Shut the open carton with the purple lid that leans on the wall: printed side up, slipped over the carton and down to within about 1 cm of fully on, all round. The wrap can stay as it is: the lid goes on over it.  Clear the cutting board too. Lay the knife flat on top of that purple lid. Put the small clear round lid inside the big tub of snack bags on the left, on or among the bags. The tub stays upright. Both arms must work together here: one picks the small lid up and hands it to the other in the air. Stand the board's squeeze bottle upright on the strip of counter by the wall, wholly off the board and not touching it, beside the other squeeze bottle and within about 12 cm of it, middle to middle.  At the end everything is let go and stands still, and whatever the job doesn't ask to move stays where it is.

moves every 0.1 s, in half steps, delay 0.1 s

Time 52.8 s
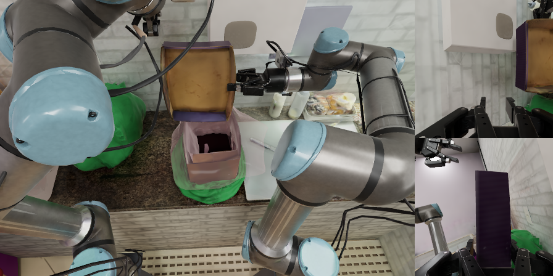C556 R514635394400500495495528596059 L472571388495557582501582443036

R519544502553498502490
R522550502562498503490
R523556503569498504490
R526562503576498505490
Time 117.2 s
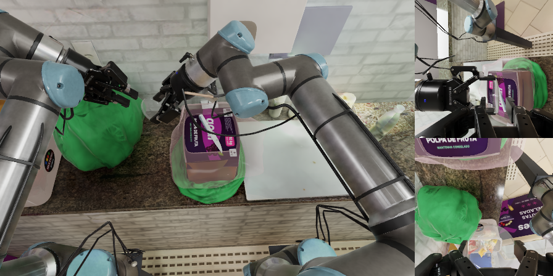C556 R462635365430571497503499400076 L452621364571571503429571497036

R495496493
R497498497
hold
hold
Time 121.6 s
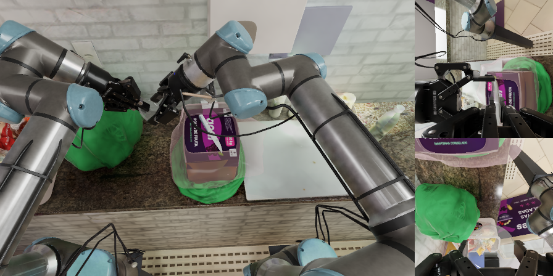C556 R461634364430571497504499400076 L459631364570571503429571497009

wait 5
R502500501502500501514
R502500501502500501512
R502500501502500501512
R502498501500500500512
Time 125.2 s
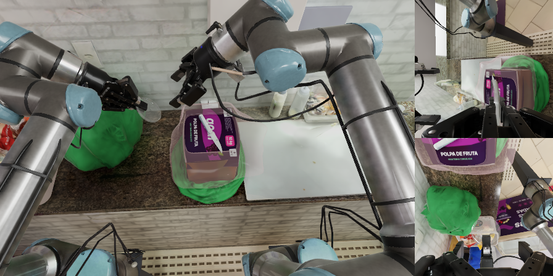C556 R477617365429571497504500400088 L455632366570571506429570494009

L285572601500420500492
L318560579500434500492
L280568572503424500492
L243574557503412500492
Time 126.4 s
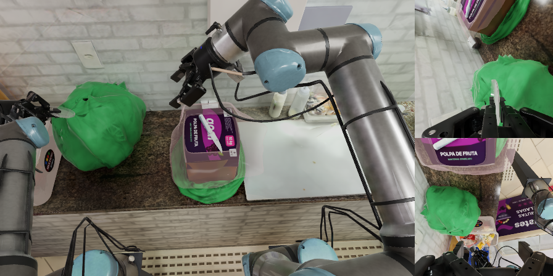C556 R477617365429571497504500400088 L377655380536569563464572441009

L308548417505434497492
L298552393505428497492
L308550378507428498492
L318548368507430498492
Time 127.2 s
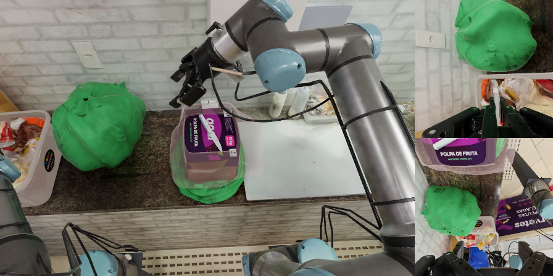C556 R477617365429571497504500400088 L333666356498565576502576435009

L478506477501490498492
L489504488
L494502495
L497502497
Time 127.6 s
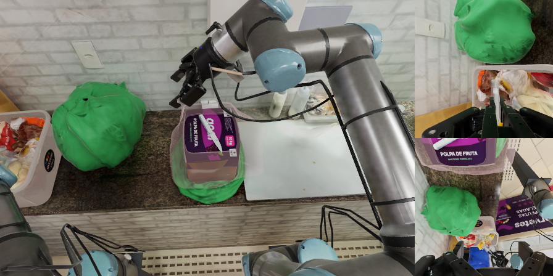C556 R477617365429571497504500400088 L329667352493564576506576436009

hold
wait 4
L498510509
L490540531
L483580559
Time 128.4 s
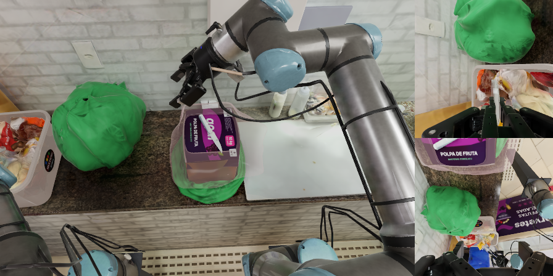C556 R477617365429571497504500400088 L328667352493564576507577436009

L482620583
L486646597
L494648593499498502492
L501626575
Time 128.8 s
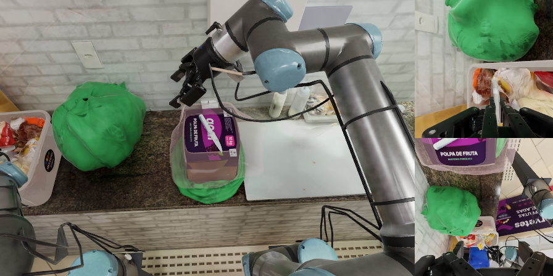C556 R477617365429571497504500400088 L326680360493564576506577436009

L504588552
L503554531
L503528515
L502514507
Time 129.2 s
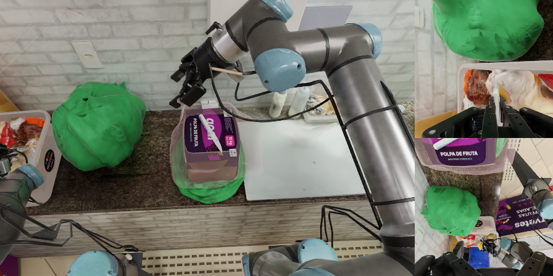C556 R477617365429571497504500400088 L326692368492565576507576436009

L502506504
hold
hold
hold
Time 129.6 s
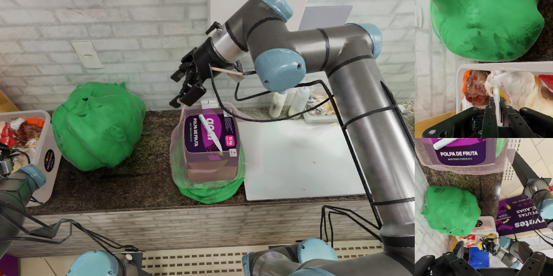C556 R477617365429571497504500400088 L326693368492565576507576436009

L498510506
L498520512
L497530516
L499526514
L498518512
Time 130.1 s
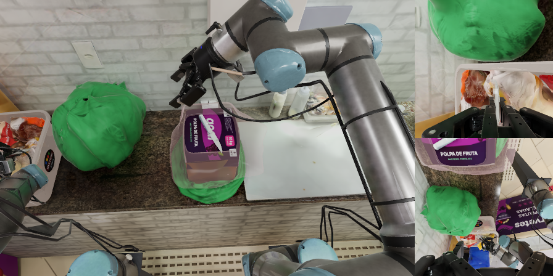C556 R477617365429571497504500400088 L326695370492565576507576436009

L499510507
L500506503501500498521
L499502502501500498521
L500500500500500500521
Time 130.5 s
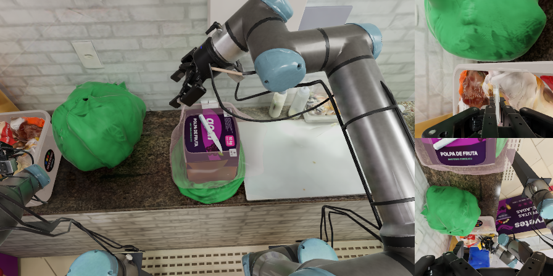C556 R477617365429571497504500400088 L326697371492565576507576436009

L500500500500500500521
L498498499500500500514
hold
hold
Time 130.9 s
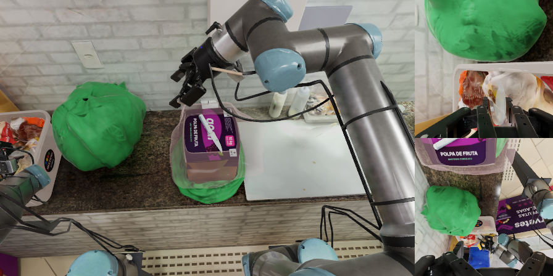C556 R477617365429571497504500400088 L326697371492565576507576436030

hold
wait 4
L502494488
L502490478
L505486468
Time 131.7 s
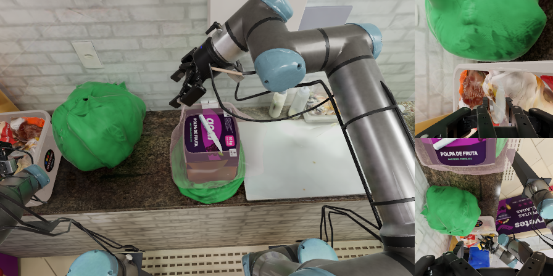C556 R477617365429571497504500400088 L326696370492565576507576436030

L506484461
L506484458
L505482455
L503486464
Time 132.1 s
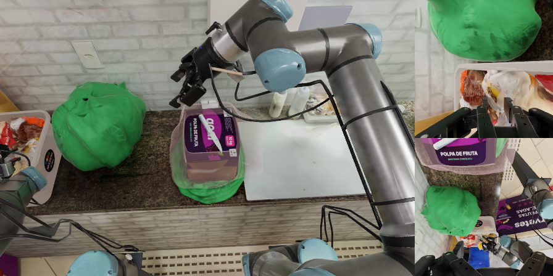C556 R477617365429571497504500400088 L327694366492564576507576436030

L506454448
L508420432
L511388416
L511366406
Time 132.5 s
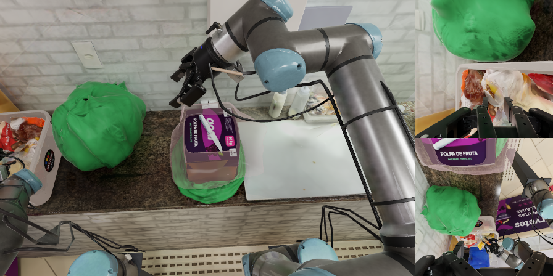C556 R477617365429571497504500400088 L327689360492565576507576436030

L512354399
L513348395
L511382419
L508420445
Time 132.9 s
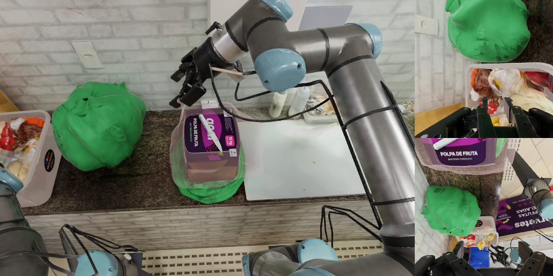C556 R477617365429571497504500400088 L328672349492565576507576436030

L505454468
L503478484
L501490493
L501496496
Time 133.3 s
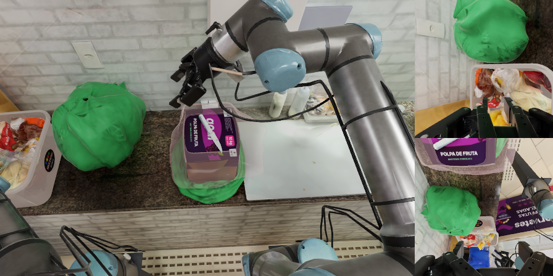C556 R477617365429571497504500400088 L329664344492565576507576436030

hold
hold
hold
hold
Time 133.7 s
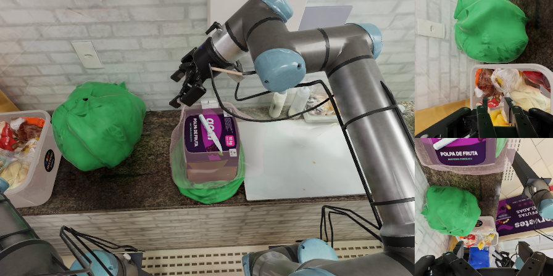C556 R477617365429571497504500400088 L329664343492565576507576436030

hold
hold
hold
hold
L499504502
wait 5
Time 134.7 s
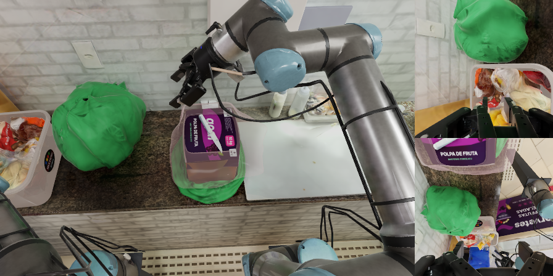C556 R477617365429571497504500400088 L329664343492565576507576436030

hold
hold
hold
hold
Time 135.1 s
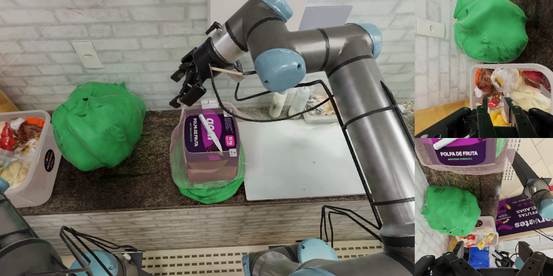C556 R477617365429571497504500400088 L329664343492565576507576436030

hold
hold
hold
hold
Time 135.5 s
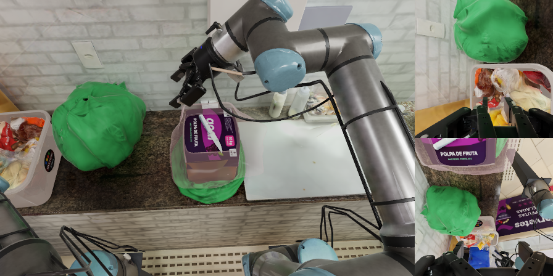C556 R477617365429571497504500400088 L329664343492565576507576436030

hold
hold
hold
hold
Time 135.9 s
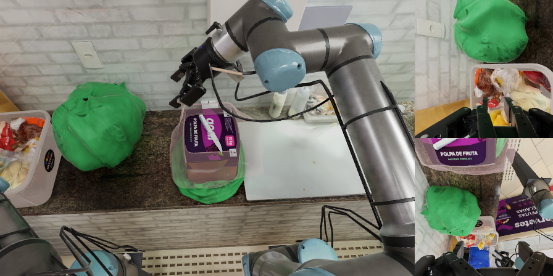C556 R477617365429571497504500400088 L329664343492565576507576436030

done
